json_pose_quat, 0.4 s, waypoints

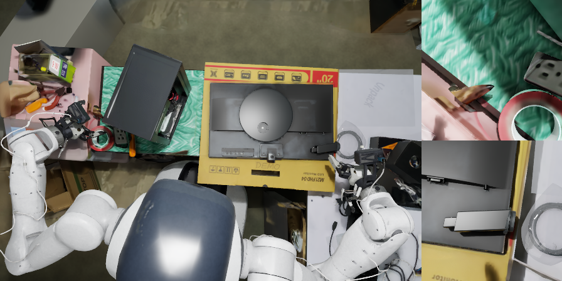R 357 -449 280, 74 31 -60, 38 -93 -2, 120. L 269 438 174, 62 -39 -68, -65 -74 -17, 120. Camera 236 -35 1182, 5 3 -100, 25 -97 -2
{"right": {"position": [0.357, -0.449, 0.280], "rotation": [0.094, -0.877, -0.167, -0.440], "gripper": 0.120}, "left": {"position": [0.269, 0.438, 0.174], "rotation": [0.065, 0.844, -0.358, 0.395], "gripper": 0.120}}

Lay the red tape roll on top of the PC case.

{"left": {"position": [0.194, 0.455, 0.080], "rotation": [0.154, 0.809, -0.511, 0.245]}}
